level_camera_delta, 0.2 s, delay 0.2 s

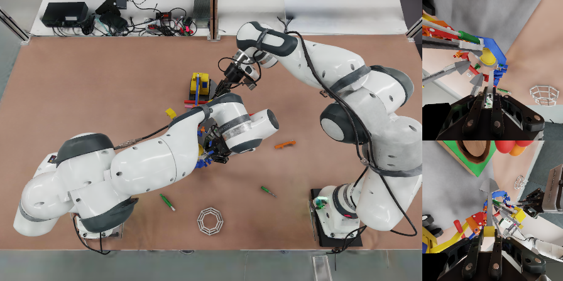R 9 843 495, -59 58 -56, 8 -65 -75, 26. L -26 878 254, -60 79 -8, 59 38 -71, 13. Camera 1058, 0 94 34, 100 0 0

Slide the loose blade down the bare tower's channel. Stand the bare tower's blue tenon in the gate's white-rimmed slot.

R500500500500500500474 L502497501500502500487
